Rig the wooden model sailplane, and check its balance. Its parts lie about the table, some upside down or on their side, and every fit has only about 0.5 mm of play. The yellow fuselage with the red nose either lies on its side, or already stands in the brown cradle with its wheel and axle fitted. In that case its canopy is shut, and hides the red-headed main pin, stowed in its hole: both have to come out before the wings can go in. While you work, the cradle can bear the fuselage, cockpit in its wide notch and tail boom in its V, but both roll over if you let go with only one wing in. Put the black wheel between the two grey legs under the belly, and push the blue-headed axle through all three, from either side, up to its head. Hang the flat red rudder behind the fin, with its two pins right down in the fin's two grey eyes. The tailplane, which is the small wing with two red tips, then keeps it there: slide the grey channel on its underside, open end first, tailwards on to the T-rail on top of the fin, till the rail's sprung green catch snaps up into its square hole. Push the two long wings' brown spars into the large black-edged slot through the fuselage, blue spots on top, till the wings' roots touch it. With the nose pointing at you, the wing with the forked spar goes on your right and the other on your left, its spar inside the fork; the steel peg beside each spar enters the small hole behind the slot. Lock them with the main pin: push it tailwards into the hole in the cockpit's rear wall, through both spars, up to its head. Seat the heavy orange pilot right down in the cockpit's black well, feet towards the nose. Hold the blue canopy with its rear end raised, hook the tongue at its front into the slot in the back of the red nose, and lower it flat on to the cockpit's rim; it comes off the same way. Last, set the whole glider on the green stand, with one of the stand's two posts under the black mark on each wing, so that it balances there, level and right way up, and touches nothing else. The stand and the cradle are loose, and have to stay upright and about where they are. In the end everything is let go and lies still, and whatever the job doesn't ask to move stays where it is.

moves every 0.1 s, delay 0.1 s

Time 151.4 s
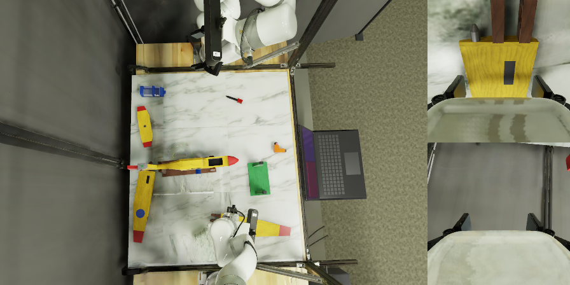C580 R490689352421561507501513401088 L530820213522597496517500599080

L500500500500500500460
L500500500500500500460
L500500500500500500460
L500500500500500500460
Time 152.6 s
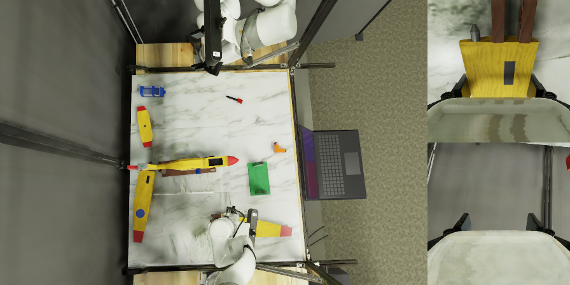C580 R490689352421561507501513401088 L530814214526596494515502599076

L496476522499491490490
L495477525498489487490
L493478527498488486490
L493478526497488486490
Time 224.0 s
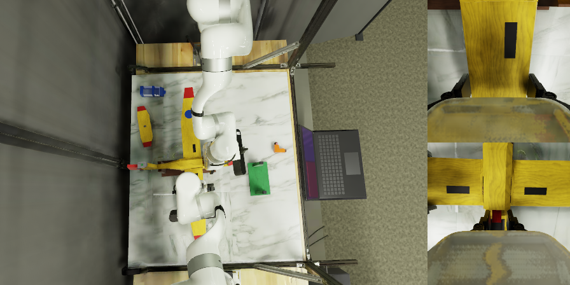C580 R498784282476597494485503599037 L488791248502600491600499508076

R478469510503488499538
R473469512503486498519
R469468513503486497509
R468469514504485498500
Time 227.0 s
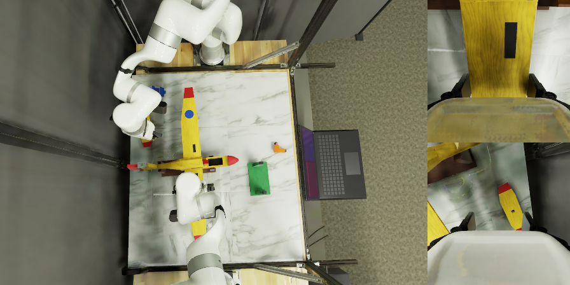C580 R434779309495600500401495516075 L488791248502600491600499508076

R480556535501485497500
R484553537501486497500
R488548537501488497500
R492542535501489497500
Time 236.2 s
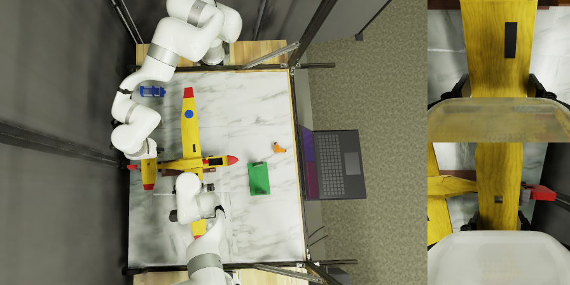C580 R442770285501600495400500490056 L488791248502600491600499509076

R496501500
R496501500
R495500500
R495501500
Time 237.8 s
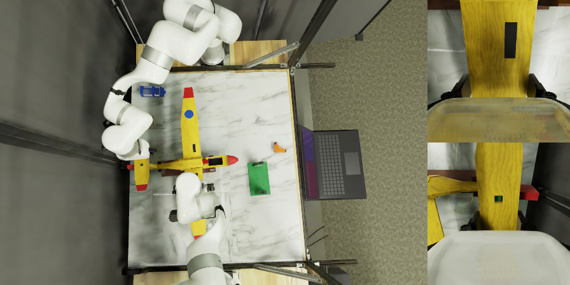C580 R436770284501600495401500490056 L488791248502600491600499509076

R497500501
R497500501
R497501501
R498501501
R498500501
R497500501
R497500501
R498500501
R498500501499500500515 L500501500500500500514
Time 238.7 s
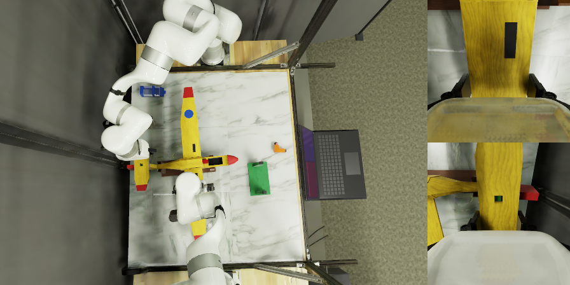C580 R436770284501600495401500490056 L488791249502600491600499509076

R497500501499500500515 L500501500500500500514
R498501501500501500513 L500500500500500500512
hold
hold
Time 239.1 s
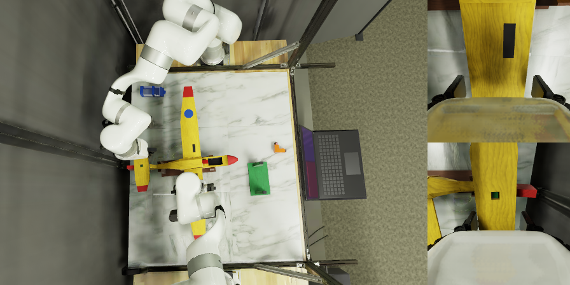C580 R435771285501600494400500491069 L488791249501600491600499508089

hold
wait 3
R500493501 L500496500
R500487501 L500492501
R499482499 L499484503
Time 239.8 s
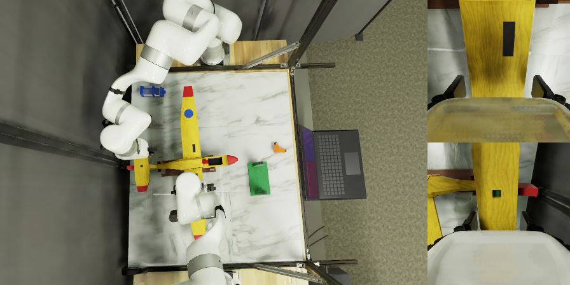C580 R436769285501600495400501490069 L488789248502600490600499508089

R499483500 L499478503
R499489500499500501505 L499485504
R499496500500500501505 L499494503
hold
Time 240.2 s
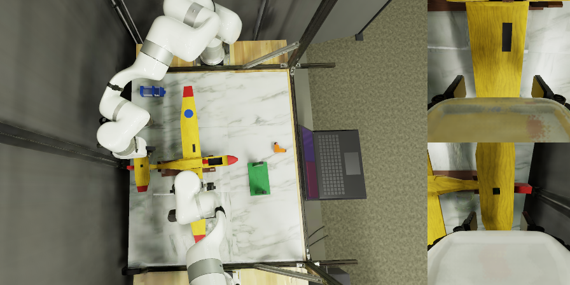C580 R435764285500600494400500490073 L488784249502600491600499508089

hold
hold
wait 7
R509498498
R535495495
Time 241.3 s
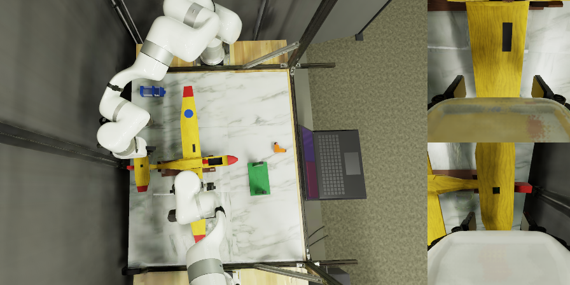C580 R436764285500600495400500491073 L488784249502600491600499508089

R567491495500501499500
R592488500501501499500
R605489509502501499500
R608491519502501499500
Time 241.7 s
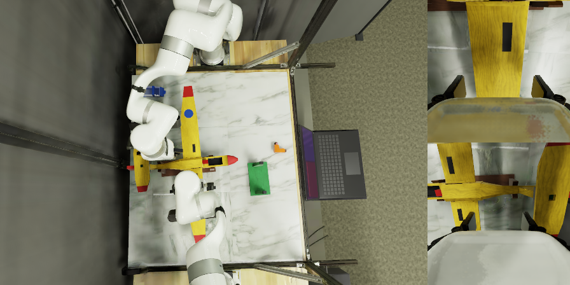C580 R472759284501600495400501495073 L488784249502600491600499508089

R601494529502501500500
R585496533
R564499531501500500500
R537501521
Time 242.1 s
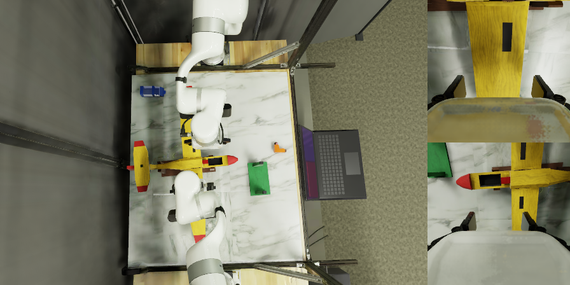C580 R508757296501600497400501497073 L488784249502600491600499508089

R513501509
R502501503
hold
hold
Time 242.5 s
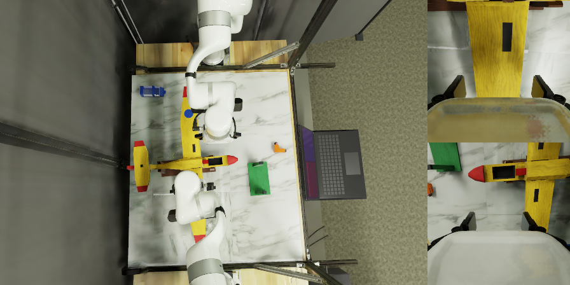C580 R511757298501600498400501497073 L488784249502600491600499508089

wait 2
R507505496
R527519487
R555538478501501500500
R579556478502502500500
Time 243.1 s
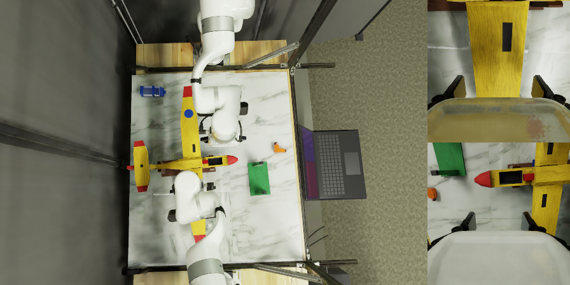C580 R523765293501600497400501499073 L488784249502600491600499509089

R596569484
R605577496502500501500
R604579509503501501500
R592573519
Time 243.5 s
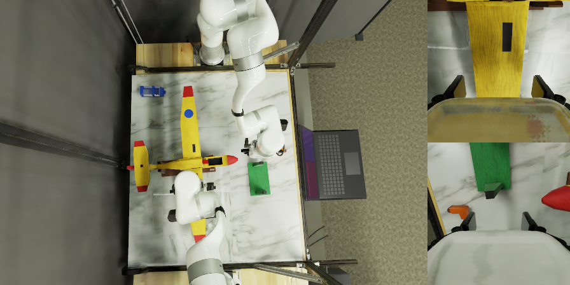C580 R565795290501600499400501502073 L488784249502600491600499509089

R570559522501500501500
R541537517
R515515507
R503502500
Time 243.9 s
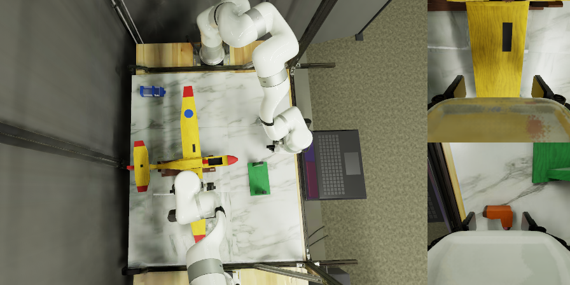C580 R585812297500600500400500502073 L488784249502600491600499509089

hold
hold
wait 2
R500505500
R500510500
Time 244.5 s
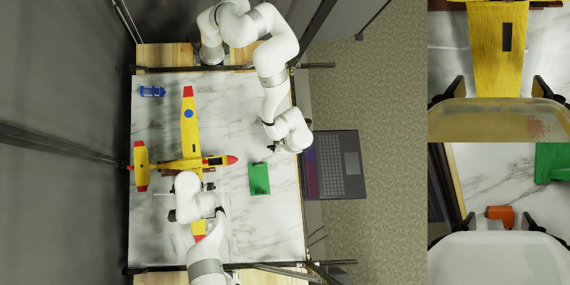C580 R585812296500600499400500502073 L488784249502600491600499509089

R500514501
R500514501
R499514501
R499513501
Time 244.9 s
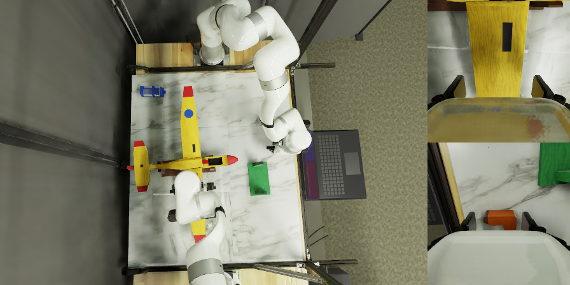C580 R585817296500600499400500503073 L488784249502600491600499509089

R499511501
R500509501
R500505501
hold
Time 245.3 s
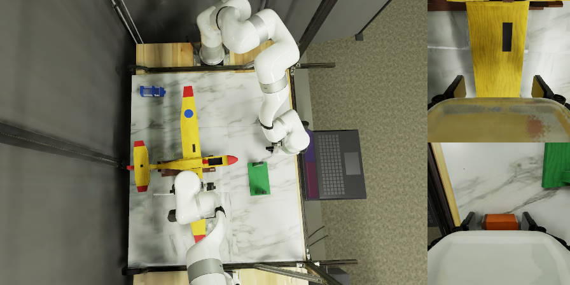C580 R585821296500600500400500503073 L488784249502600491600499509089

R500500500500500500460
R500500500500500500460
R500500500500500500460
R500500500500500500460
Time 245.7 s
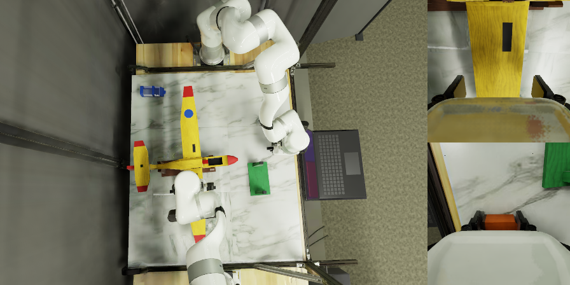C580 R585821296500600500400500503055 L488784249502600491600499509089

R500500500500500500460
R500500500500500500460
R500499500
R500498500
R500496500
R500493500
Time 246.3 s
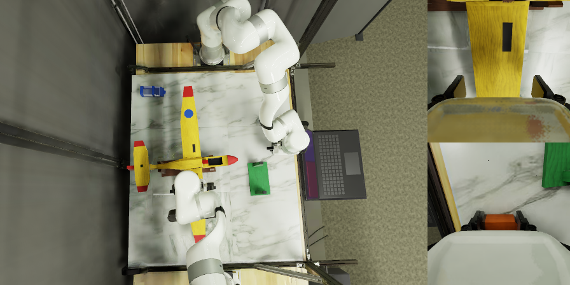C580 R585820296500600500400500503055 L488784249502600491600499509089

R500487501
R499482501500501500490
R495473505501504499490
R490467509501506498490
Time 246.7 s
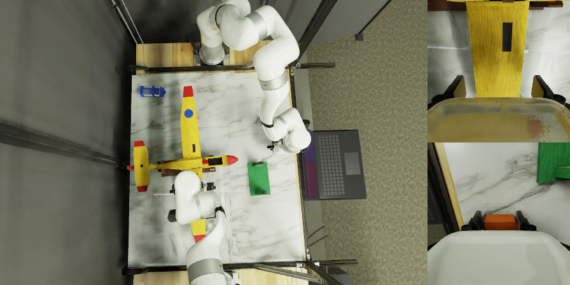C580 R584814298500600501400500505055 L488784249502600491600499509089

R484460514501509497490
R481457519502512497490
R478455521503513497490
R478454522503513497490
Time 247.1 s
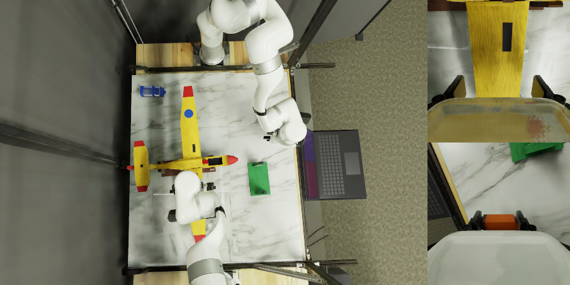C580 R576797305505600505402503522055 L488784249502600491600499509089

R478454522502513497490
R478454521502512497490
R480459519502511497490
R483464516501510498490
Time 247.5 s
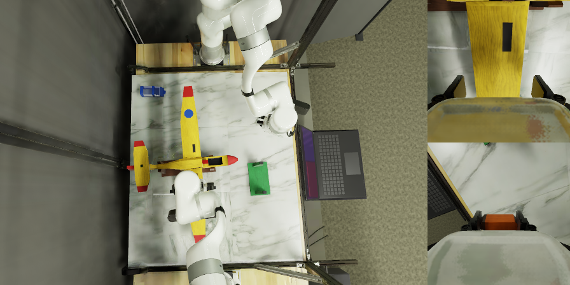C580 R568779314510599507408506539055 L488784249502600491600499509089

R488475511501507499490
R493483506500504498490
R496493503
R499497501
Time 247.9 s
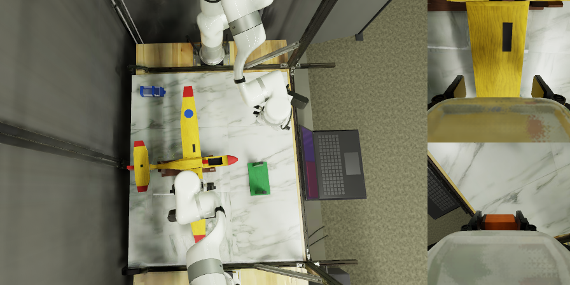C580 R564771318512599507411507546055 L488784249502600491600499509089

hold
hold
hold
L503496503500501501460
L505492505501503502460
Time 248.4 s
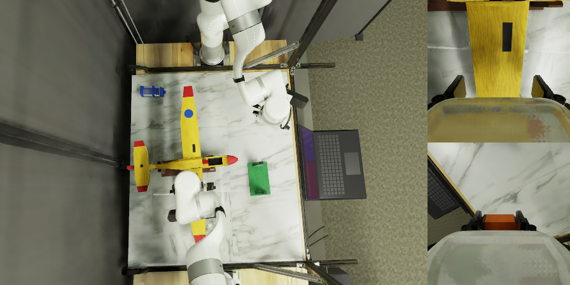C580 R564771318512599507411507546055 L488784249501600491600500508080

L510482512503507505467
L513475516503510507486
L518467521504513509500
L520464524505514510500
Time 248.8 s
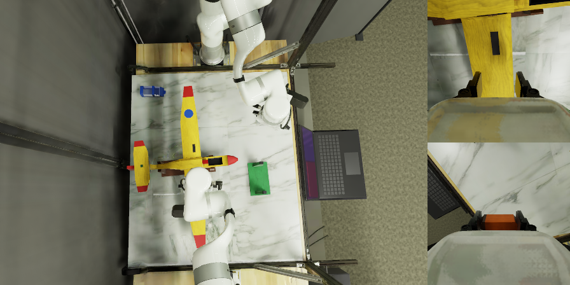C580 R564771318512599507412507546055 L493774255490599495599510495047

L522461526505514510500
L522461525505514510500
L523461526505515510500
L522462525505515510500
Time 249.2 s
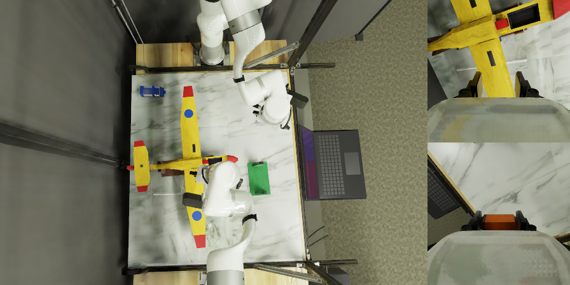C580 R564771318512599507412507546055 L501758265474596505593526475046

L522462525505515510500
L522462524505514510500
L521467522504512509500
L518472520503511508500
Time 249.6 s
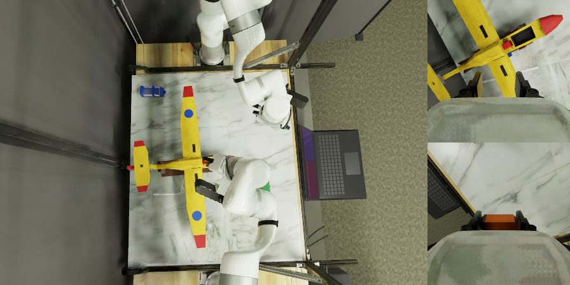C580 R564771318512599507412507546055 L509743274462591518581542459046

L513481514502508505500
L509487509502505503500
L504494504501503501500
L502499501
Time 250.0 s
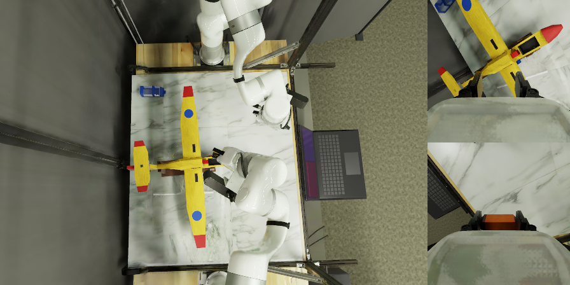C580 R564771318512599507412507546055 L513737279459588524575547454046

hold
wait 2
R496499500501503500490
R488494498503512498490
R477487496505522495490
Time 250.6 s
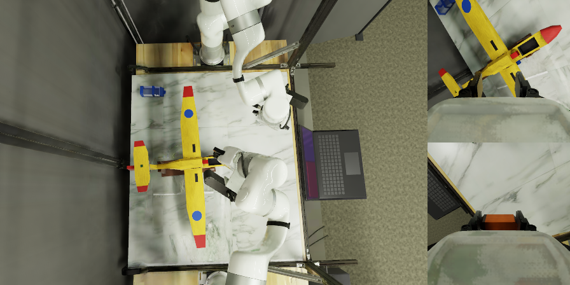C580 R562770318514599509416507553055 L513737279459588524575547453046

R468481495508531493490
R461476495510539490490
R457471495511543488490
R455466497513545487490
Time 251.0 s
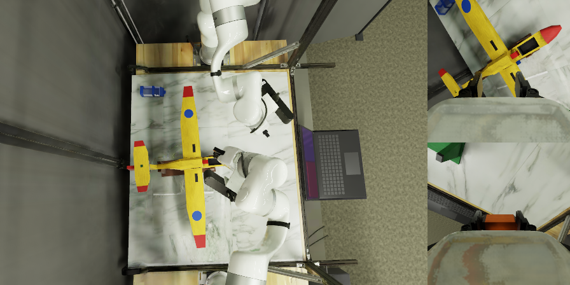C580 R547760316534593510459505591055 L513737279459588524575547453046

R456462497514546485490
R457459497513544483490
R459458499512541483490
R463459500511537483490
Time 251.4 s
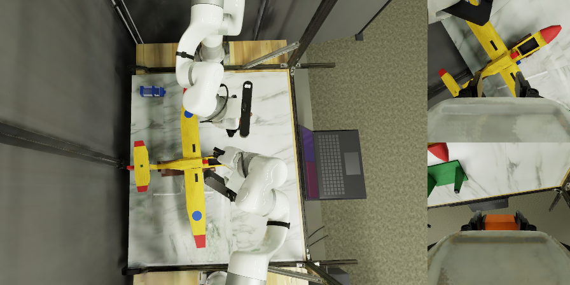C580 R530743315560580497524486596055 L513737279459588524575547453046

R468462501509532484490
R473469502507525487490
R480476502505518490490
R488486501503510494490
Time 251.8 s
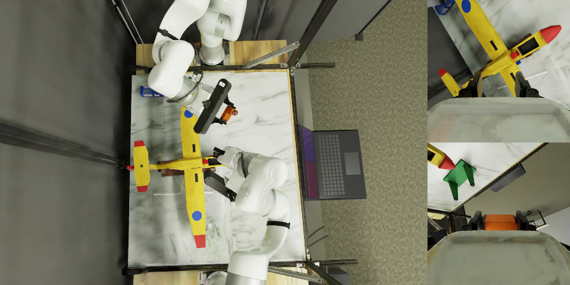C580 R519728315571568480553467578055 L513737279459588524575547453046

R495496501501503498490
hold
hold
hold
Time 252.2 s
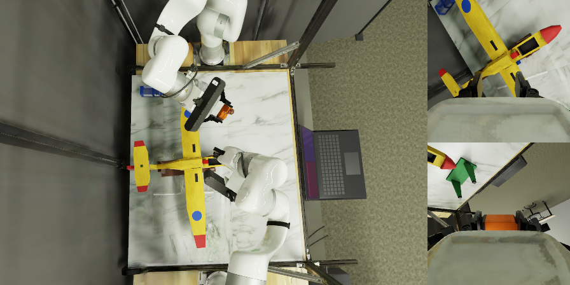C580 R518727315571567479555466576054 L513737279459588524575547453046

hold
R500504492500502497490
R500513472501508491490
R496529451504515486490
R491545442508520483490
R487555445510523483490
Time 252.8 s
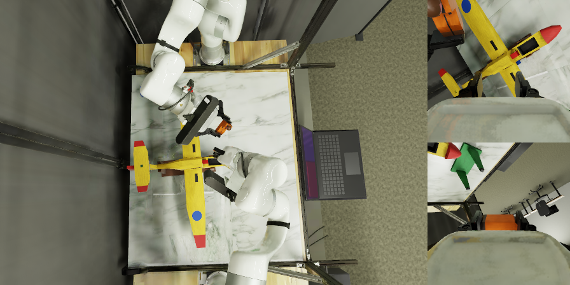C580 R516736296577554464562452562054 L513737279459588524575547453046

R486555457510520486490
R490541476508512492490
R496519492504505497490
R500503499
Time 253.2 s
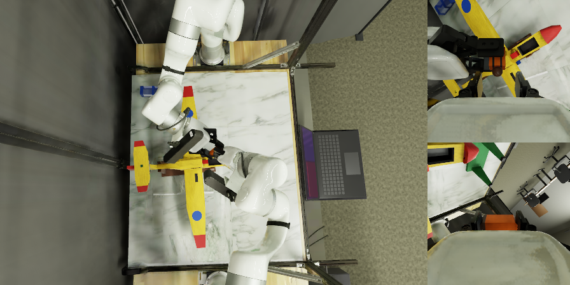C580 R511752284575547454566438544054 L513737279459588524575547453046

hold
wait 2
L499503501
L497505501
L496507501
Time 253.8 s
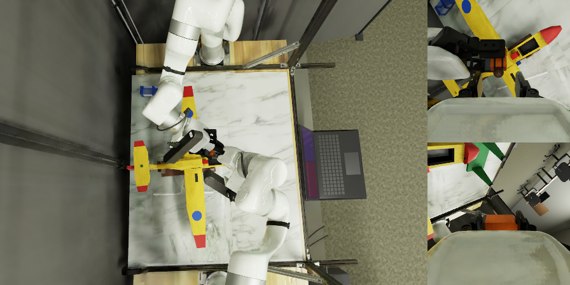C580 R511752285575547454566438543054 L513738279460588524575547454046

L496508501
L496508501
L497507501
L498506501
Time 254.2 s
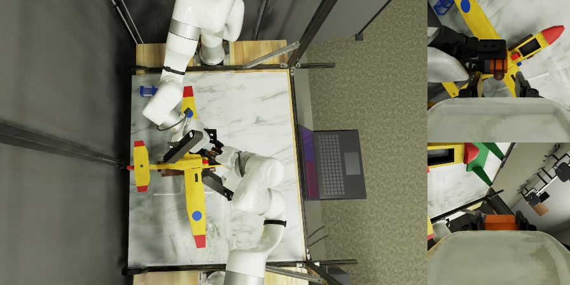C580 R511752285575547454566438543054 L511740280460588524575547453046

L498506501
L497506501
L497505501
L498505501
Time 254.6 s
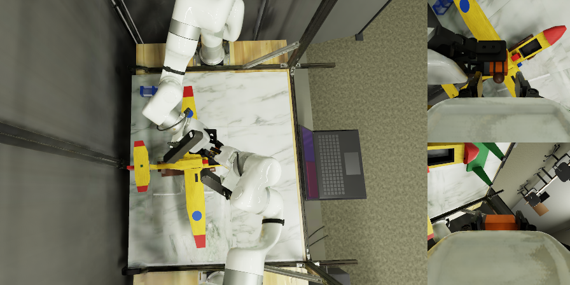C580 R511752285575547454566438543054 L510742280460588524575547454046

L499505501
L499504500
L498503500
L498503501
